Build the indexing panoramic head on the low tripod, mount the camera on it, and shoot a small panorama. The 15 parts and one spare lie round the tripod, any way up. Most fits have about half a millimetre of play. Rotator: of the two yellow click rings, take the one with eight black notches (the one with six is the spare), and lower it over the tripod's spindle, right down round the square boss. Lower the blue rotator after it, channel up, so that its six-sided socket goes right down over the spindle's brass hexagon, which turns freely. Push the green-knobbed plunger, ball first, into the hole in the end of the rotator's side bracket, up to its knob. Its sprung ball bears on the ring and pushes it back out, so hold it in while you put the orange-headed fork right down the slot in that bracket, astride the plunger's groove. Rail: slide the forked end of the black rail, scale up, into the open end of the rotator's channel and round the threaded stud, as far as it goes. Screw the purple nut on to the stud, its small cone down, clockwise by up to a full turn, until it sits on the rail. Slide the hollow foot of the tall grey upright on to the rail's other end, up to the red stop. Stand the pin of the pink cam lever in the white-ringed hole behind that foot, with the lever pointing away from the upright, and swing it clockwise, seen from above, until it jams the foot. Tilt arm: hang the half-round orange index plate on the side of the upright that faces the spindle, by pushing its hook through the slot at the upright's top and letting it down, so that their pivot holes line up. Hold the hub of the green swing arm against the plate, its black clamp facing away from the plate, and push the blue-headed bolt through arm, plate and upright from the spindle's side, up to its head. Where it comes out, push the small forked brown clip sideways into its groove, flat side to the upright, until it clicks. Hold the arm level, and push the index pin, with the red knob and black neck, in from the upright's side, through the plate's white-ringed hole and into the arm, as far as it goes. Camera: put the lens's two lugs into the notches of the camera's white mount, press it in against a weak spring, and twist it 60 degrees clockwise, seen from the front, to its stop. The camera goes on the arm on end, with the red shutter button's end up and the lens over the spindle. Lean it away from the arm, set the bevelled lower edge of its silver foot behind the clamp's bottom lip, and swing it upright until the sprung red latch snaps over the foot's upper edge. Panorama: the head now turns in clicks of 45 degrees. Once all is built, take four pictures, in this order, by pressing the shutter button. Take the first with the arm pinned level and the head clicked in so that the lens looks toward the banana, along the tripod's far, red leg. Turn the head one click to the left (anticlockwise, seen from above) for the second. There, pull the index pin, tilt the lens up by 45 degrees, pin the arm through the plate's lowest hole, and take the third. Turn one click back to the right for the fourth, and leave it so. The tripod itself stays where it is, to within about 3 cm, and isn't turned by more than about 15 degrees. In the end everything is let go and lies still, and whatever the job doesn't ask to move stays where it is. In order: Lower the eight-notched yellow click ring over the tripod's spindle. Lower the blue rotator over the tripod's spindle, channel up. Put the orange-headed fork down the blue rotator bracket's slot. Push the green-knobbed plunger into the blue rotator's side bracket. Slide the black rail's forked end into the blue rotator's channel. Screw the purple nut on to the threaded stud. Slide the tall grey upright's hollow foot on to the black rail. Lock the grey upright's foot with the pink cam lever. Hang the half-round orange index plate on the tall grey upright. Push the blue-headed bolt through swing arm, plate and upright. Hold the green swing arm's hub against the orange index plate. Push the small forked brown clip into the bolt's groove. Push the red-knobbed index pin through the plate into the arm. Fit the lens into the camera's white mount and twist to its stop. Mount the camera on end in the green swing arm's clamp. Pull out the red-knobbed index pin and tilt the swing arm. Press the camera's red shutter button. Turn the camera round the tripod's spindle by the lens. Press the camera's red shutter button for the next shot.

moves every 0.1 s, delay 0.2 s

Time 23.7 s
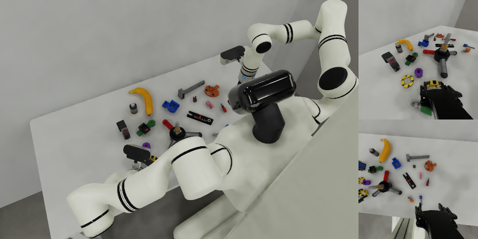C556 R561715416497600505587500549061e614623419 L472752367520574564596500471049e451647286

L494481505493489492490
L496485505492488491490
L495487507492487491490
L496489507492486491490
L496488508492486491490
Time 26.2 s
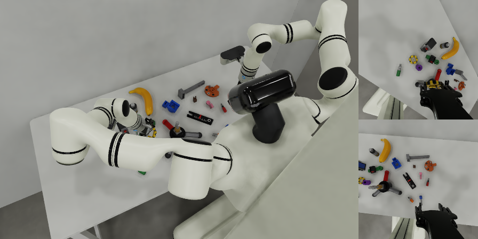C556 R561715416497600505587500549061e614623419 L472722382522593531522465591049e443617314

L516497509498486486490e499514496
L517499508498486486490
L518500507497486485490
L519498508498487485490
L519498509498487485490
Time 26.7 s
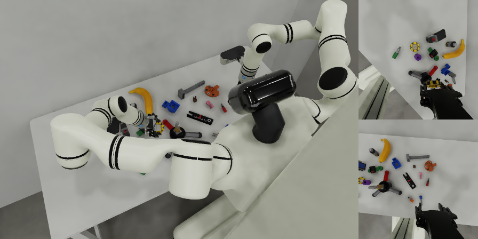C556 R561715416497600505587500549061e614623419 L480720387534587534489468594049e443621314

L519499508497487485490
L518499509496487485490
L519499508496488484490
L519498508496489484490
L517499506495490486490
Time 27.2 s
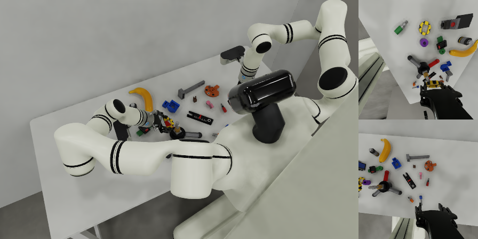C556 R561715416497600505587500549061e614623419 L490718392548578539460480589049e444629313

L512499505497493490490
L509500505498495492490
L508502504497495493490
L508501504498495494490
L505503503499497496490
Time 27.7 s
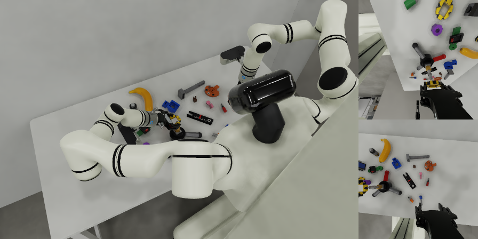C556 R561715416497600505587500549061e614623419 L497718394558570542445495584049e445636313

L501506502499498498490
L501506502
L501506501500499498490
L500504500
hold
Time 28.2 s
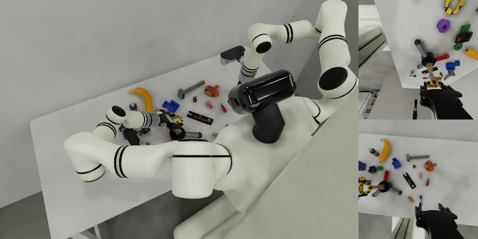C556 R561715416497600505587500549061e614623419 L499720395559568543442499582049e446639313

hold
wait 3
L501503501
L501506502
L501506501
L500506500
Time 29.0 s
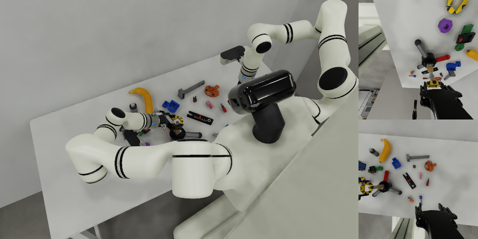C556 R561715416497600505587500549061e614623419 L499722396560567544441499581049e447641313

L500507499
L500506499
L501506499
L500508499
L500506499
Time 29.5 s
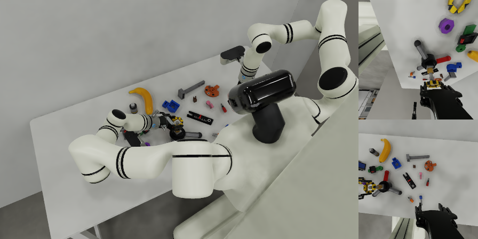C556 R561715416497600505587500549061e614623419 L499724396560567544441499581049e448643314

L501506499
L501507499
L500507499
L500507499
L500507499
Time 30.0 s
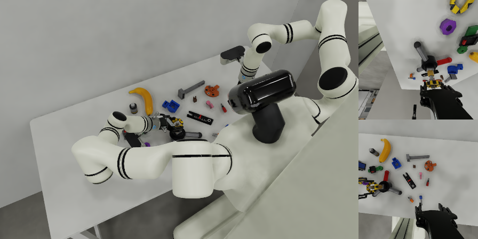C556 R561715416497600505587500549061e614623419 L499727396560567544441499581049e449645315

L501506499
L501506499
L500507499
L500506499
L500505500
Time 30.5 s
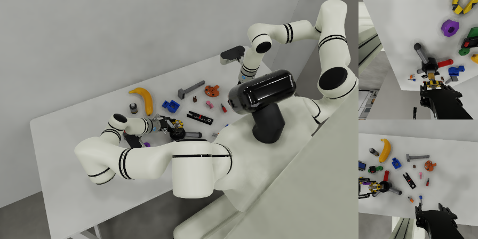C556 R561715416497600505587500549061e614623419 L499730396560567544441499581049e450647315

L500505500
L500505500
L501505500
L501505500
L501505499
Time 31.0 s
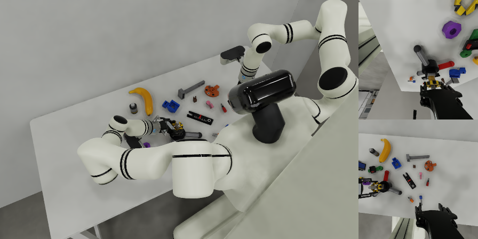C556 R561715416497600505587500549061e614623419 L499733396560567544441500581049e451649316

L500505499
L500506500
L500506500
L501505499
L500505499
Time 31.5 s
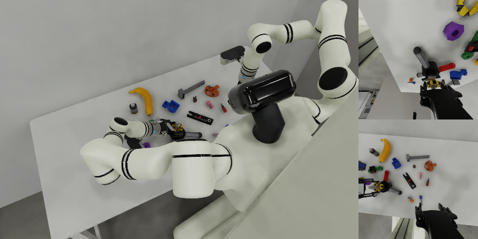C556 R561715416497600505587500549061e614623419 L499736396560567544441499581049e452651316

L500505500
L500503500
hold
hold
hold
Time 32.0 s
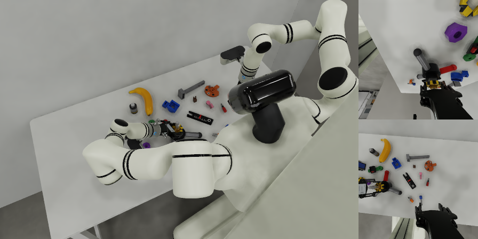C556 R561715416497600505587500549061e614623419 L499738396560567544442500581049e453653317

L500501500
L500502500
L501502500
L500502500
L500503500
L500503500
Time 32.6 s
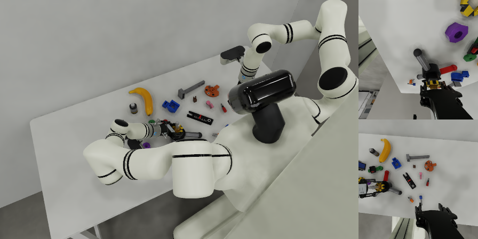C556 R561715416497600505587500549061e614623419 L499738396560567544442500581049e453653317

L501502500
L500502500
L500503500
L500503500
L500502500
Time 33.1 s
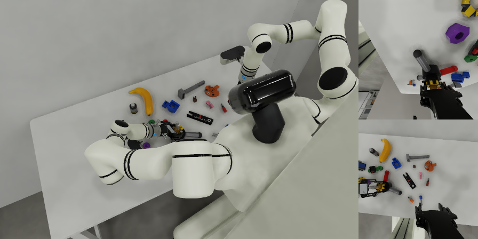C556 R561715416497600505587500549061e614623419 L499740396560567544442499581049e454654317

L500502500
L500503500
L500503500
hold
hold
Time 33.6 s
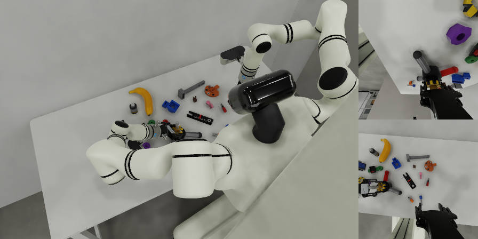C556 R561715416497600505587500549061e614623419 L499741396560567544442500581049e455655317

L500500500
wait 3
L500500500500500500514
L500500500500500500511
L500500500500500500509
hold
